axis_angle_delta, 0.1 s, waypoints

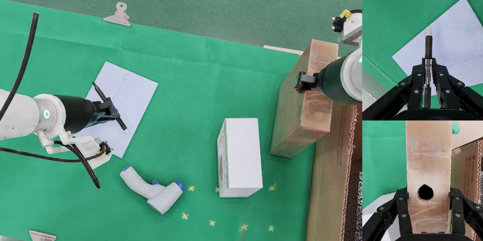R 602 -262 227, 30 0 -95, 0 -100 0, 48. L 518 144 74, 36 -24 -90, -53 74 -41, 10. Camera 283 -66 895, 29 6 -95, 21 -98 0

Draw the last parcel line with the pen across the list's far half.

right position: 0.0 -0.2 -1.6; rotation: -0.97 0.07 0.24 0.2; gripper: 0.1
left position: -8.9 3.3 -3.0; rotation: -0.35 0.51 0.79 43.6; gripper: 0.0
